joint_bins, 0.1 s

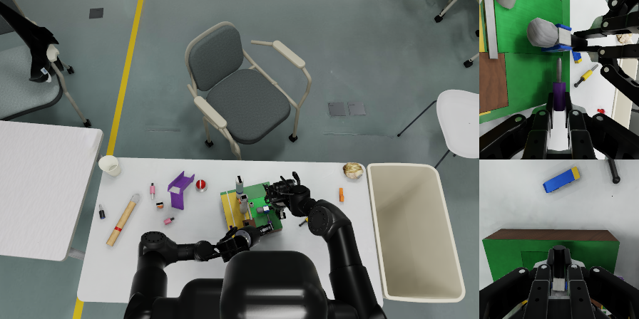R joints 82 9 -42 38 -121 14 42, 402 -87 90, 7 3 -100, -96 -28 -7, 15. L joints -43 2 -2 -82 -128 -19 -28, 319 -64 88, 43 -58 -69, 20 -69 70, 15. Camera 28 29 1372, 41 3 -91, 6 -100 0

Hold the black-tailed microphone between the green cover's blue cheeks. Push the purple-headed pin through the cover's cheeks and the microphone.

128 128 128 128 128 128 128 0 127 128 127 129 127 129 128 0
